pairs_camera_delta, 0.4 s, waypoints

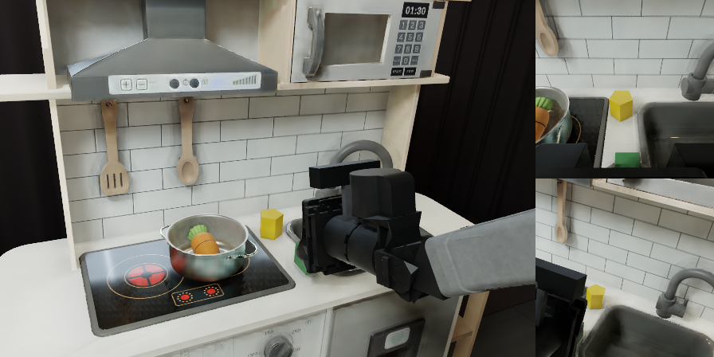R 61 111 691, -42 -9 90, 90 -12 41, 23. Camera 402, 6 -92 -39

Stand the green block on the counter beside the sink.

position x=+0 y=-20 z=-5 rotation rx=+2.2 ry=-0.4 rz=+1.2 grip=+30
